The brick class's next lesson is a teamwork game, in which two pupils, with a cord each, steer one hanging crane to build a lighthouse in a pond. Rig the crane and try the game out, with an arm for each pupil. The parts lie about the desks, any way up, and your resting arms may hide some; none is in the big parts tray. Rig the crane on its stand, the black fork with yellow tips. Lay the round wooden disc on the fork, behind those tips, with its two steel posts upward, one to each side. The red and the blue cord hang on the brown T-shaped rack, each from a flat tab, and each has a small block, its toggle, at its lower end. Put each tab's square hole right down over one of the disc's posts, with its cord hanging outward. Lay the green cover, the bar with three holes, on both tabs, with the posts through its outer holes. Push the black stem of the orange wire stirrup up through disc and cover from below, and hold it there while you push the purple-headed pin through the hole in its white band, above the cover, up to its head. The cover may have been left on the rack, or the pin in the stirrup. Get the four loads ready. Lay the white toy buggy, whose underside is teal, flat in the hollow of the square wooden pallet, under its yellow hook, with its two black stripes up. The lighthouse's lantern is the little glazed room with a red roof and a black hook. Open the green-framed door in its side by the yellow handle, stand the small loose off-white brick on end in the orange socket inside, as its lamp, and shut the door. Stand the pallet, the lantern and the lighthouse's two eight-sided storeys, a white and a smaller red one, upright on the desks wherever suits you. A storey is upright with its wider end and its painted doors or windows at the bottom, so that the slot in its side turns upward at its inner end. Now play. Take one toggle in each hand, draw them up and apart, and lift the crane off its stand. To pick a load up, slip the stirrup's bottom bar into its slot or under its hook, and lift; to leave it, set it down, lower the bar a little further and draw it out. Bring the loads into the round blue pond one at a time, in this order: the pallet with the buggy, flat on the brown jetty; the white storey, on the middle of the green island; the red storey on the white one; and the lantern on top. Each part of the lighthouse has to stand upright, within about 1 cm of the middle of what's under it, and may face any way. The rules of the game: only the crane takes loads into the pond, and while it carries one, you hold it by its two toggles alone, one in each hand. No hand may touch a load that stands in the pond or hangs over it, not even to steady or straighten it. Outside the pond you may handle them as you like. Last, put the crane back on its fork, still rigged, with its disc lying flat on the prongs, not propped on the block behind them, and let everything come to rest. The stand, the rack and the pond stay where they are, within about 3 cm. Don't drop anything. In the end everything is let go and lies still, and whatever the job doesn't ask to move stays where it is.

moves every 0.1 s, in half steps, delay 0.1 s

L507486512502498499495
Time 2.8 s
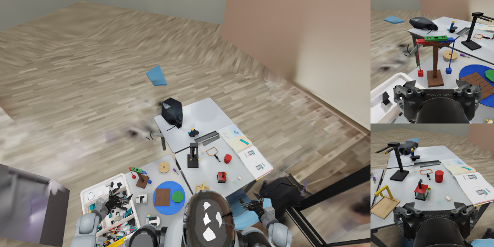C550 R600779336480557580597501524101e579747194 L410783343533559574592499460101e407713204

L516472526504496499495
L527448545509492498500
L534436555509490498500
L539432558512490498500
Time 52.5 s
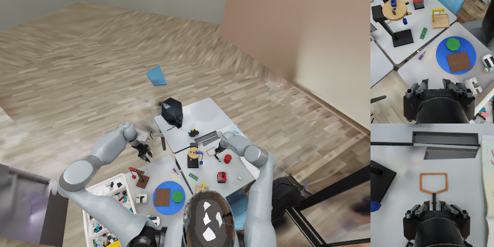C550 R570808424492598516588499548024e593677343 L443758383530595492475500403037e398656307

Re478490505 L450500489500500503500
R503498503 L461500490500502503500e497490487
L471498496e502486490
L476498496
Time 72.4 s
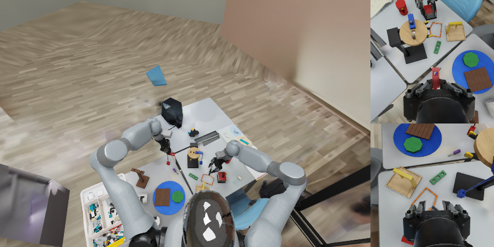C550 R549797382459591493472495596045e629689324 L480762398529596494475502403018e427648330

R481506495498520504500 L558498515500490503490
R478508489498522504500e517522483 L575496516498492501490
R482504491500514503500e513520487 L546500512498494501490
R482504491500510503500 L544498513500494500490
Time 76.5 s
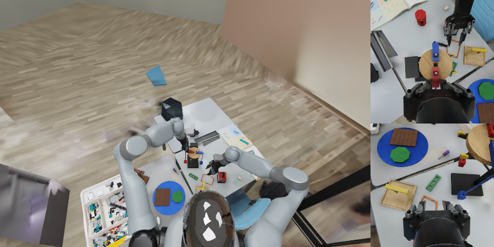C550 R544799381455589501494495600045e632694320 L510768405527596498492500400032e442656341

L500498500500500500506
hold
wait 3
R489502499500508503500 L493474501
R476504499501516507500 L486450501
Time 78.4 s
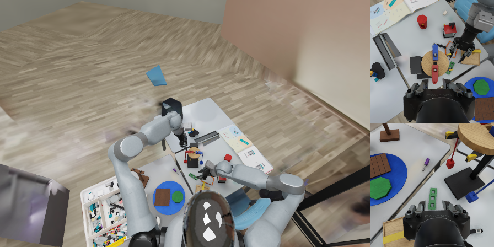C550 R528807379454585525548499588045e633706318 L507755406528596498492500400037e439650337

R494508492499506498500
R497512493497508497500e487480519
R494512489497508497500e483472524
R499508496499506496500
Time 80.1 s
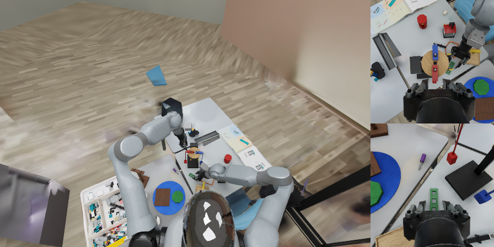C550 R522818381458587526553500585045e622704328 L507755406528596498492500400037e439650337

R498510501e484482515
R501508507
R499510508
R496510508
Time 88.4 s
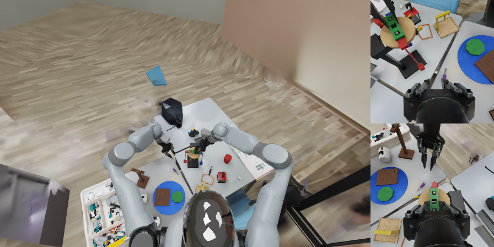C550 R520765404452588504508500600023e605662335 L482783402538591484442510419029e425671340

R503500503
hold
hold
hold
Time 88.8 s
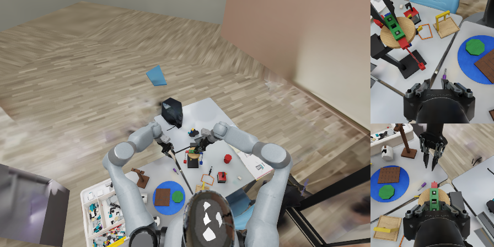C550 R520765404452588503506500600024e604662335 L482783402538591484442510419029e425671340

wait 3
R503500500500500500523
R502500499500500500523
R500500500500500500519
R500500500500500500506
hold
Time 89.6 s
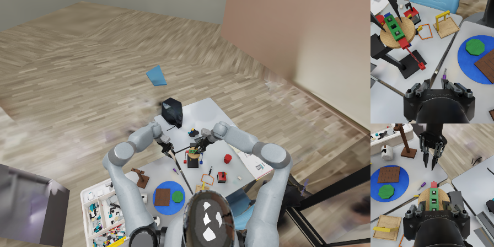C550 R520765404452588503506500600044e604662335 L482783402538591484442510419029e425671340

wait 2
R512476498
R524454498
R549456497504510502479
R562472488506518501479
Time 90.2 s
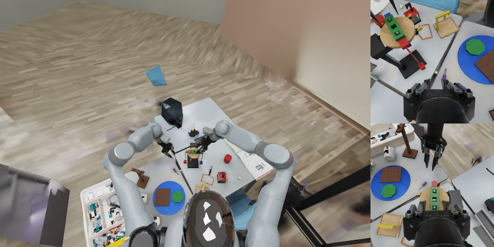C550 R528759404452587507511498599033e610660331 L482783402538591484442510419029e425671340

R550488480501514502485
R536510478501516502500e555512466
R544532478504524502500e564522461
R538536474501522502500
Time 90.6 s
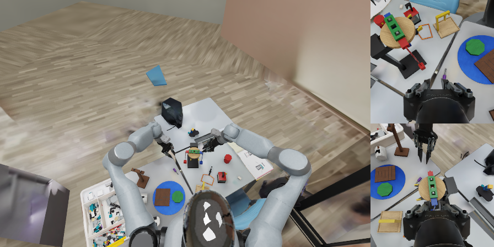C550 R538762401453587516526496597024e621660323 L482783402538591484442510419029e425671340

R526544469498524501500
R521554472501530502500
R514542473498518501500
R504544473496518501500
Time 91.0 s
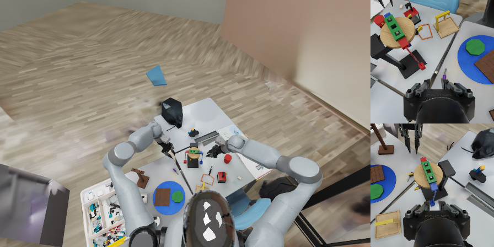C550 R543771397456587523540496591024e628664319 L482783402538591484442510419029e425671340

R507554484498532501500e509514498
R505546475496520501500e498500501
R503546475494518499500
R501554486497530500500
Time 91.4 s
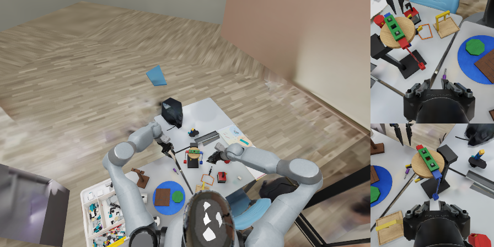C550 R544779396461587531557496582024e629667319 L482783402538591484442510419029e425671340

R498544478497518500500
R497542477497518500500
R501548489498532501500e491520515
R499562473493534501500e486526521
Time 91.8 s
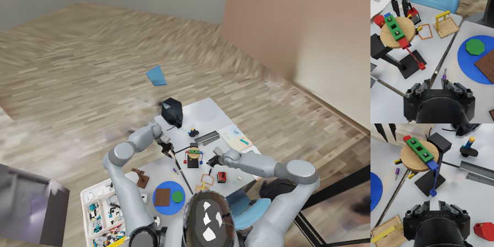C550 R545789393468587537573498569024e629672321 L482783402538591484442510419029e425671340

R501560476494534499500
R496548483497534500500
R496544483494534499500
R494532487494534499500
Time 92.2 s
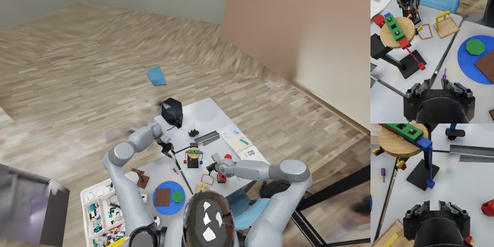C550 R547801390481589542590499544024e626679325 L482783402538591484442510419029e425671340

R498528488494534499500
R498520488492532499500
R501518489490532500500e490536510
R502510496491534502500e495536507
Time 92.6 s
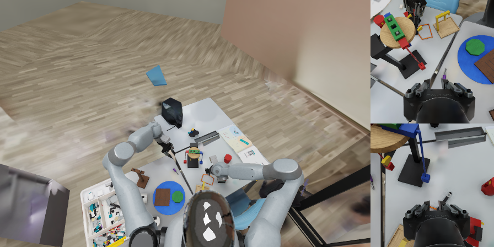C550 R547805388491591540597500523024e623684329 L482783402538591484442510419029e426671340

R505512493488536502500
R505506496488534502500 L497518497500504503500
R505504496488532502500 L498536494499510506500
R507502497490532500500 L497556490498514507500
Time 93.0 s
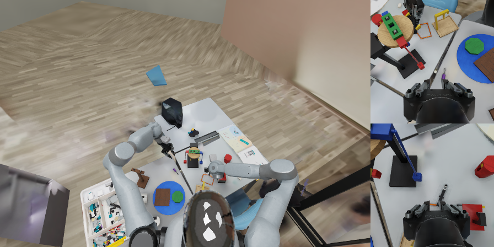C550 R549807385501595532600501494024e621690330 L482788401535592482438508422029e427674342

R507502497490530500500e498532501 L495564491498516507500e521542519
R503502497493520501500e506536495 L494550492498510507500e513536513
R503504497494518502500 L499538496498508504500
R505502496494518502500 L500534500501510504500
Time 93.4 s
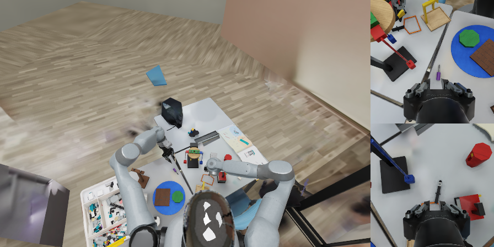C550 R551808385505596526598501478024e621695331 L481798399529593478432504427029e431680345

R504500499496516501500 L498538494499510506500
R502500499496512501500e505534493 L496530495498508504500
R499500498496508501500e510542490 L497522500
R500502497497510503500 L497518500500504503500e498520501
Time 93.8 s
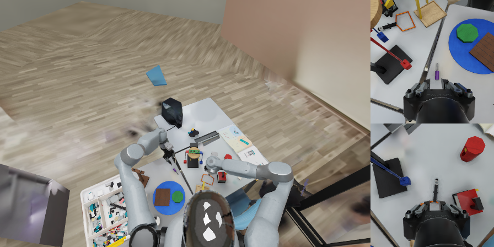C550 R551808384507597523595500470024e621698330 L480804398525594476428501431029e433684346

R500500500498508501500 L499514498e497520500
R502500499497506500500 L503512500500502500500
R502500499497506500500e504526492 L497510503
R500500500498506501500e505532491 L500512500501504502500
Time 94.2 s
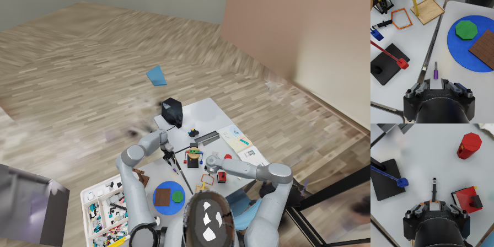C550 R552808384508597522594500466024e621701329 L480806398524594475427501432029e434686346

R499502498497506503500 L502512499
R502500499 L502510499498504501500
L497506500e498514501
Le496510498
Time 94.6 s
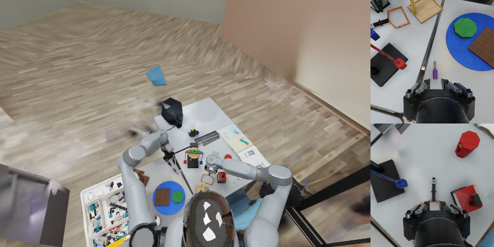C550 R552808384508598520593500464024e622704329 L480808397523594474425500434029e434688347

hold
hold
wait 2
R501522504498502501500 L505520496
R502540509 L508538491
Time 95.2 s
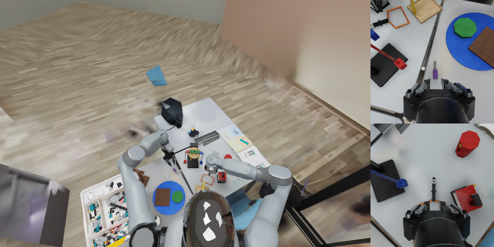C550 R552810384507598520593501463024e621706328 L480811397523594474425500433029e435690347

R505534506 L510532490
R505526503e496534495 L507524492
R503524507e497538493 L506522498
R503528503 L505526493
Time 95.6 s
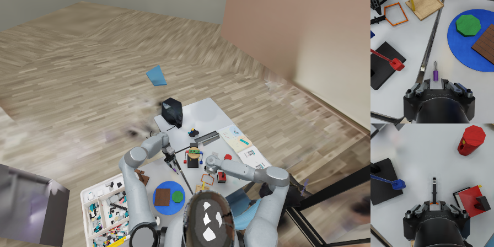C550 R552816385507598519593500463024e620709328 L482815396523594474425500433029e435693347

R504522505499502498500 L505520493e496518498
R499516506 L505516496e493516498
R501508504 L506508498
R503508503e502516493 L502506499
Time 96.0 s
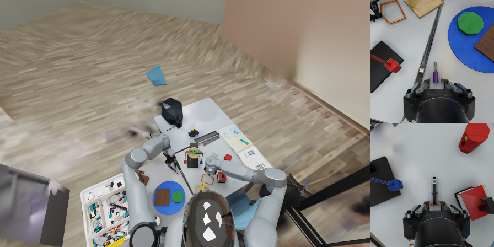C550 R552819386508598519593500462024e619713328 L482819395523594474425500434029e436696347

R503512503e501520492 L503508500
R501514502 L505512496
R504512505 L505512496
R501508504 L505508496
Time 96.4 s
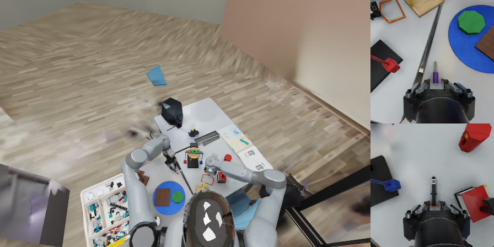C550 R553821386508598519593499462024e619715327 L483821394523594474425500433029e436697347

R500504503500500500476 L504504499500498500471
R498502501500498500476 L503502500500498500471
R501500502500498500486 L502500499500500500482
R501500502500500500491 L502500499500500500487
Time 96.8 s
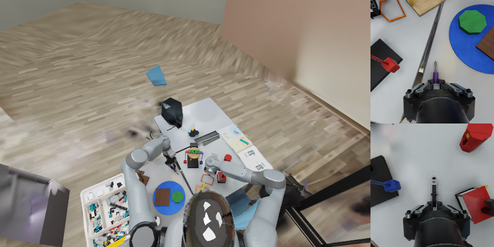C550 R553821386508598519593499463010e619715327 L483821395523594474426500433013e436697347

R500500503500500500491 L502500499500500500487
R501500502500500500491 L503500497500500500487
hold
hold
hold
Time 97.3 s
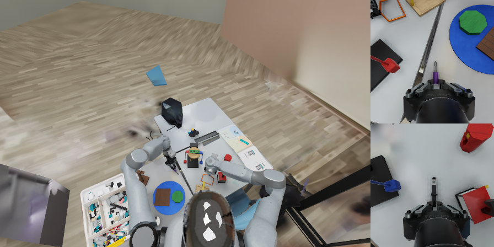C550 R553821386508598518593499462010e620714327 L483821394523594474426499433013e435695347

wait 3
R500474503 L500480500
R500450503 L500458500
R488430510515496503491 L501436502500498497490
R477426513529494504491 L504426499499494496490
R471446506529492504491e525496480 L511426491496484495490
